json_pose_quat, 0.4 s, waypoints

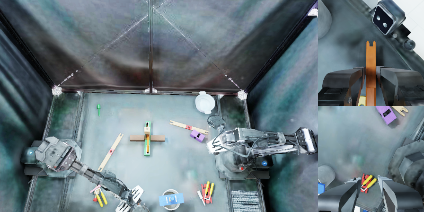R 0 -310 251, 0 14 -99, 36 -93 -13, 21. L -233 51 32, -29 -34 -89, -74 67 -1, 15. Camera -253 -18 1228, 43 -3 -90, 1 -100 3
{"right": {"position": [0.000, -0.310, 0.251], "rotation": [0.068, -0.981, -0.181, -0.012], "gripper": 0.021}, "left": {"position": [-0.233, 0.051, 0.032], "rotation": [0.209, 0.394, -0.889, 0.101], "gripper": 0.015}}

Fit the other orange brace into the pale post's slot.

{"right": {"position": [0.001, -0.310, 0.251]}, "left": {"position": [-0.221, 0.048, 0.079], "rotation": [0.263, 0.501, -0.821, 0.073], "gripper": 0.000}}
